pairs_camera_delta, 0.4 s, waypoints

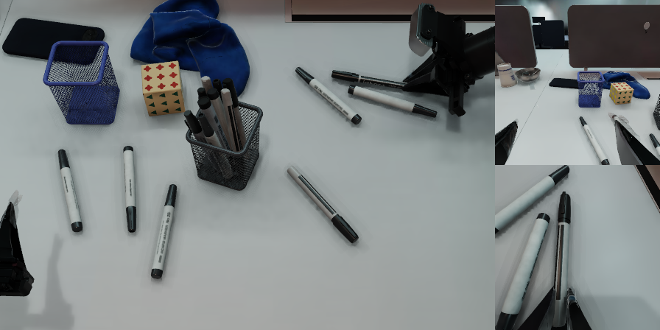R 245 -122 868, -68 26 68, 22 -82 52, 13. L -291 53 599, 4 -84 54, 100 2 -5, 88. Camera 687, -2 -53 -85

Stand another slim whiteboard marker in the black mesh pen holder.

R: position x=-5 y=-14 z=-47 rotation rx=+3.8 ry=+0.5 rz=-3.9 grip=-13 | L: rotation rx=+0.1 ry=+0.0 rz=+0.0
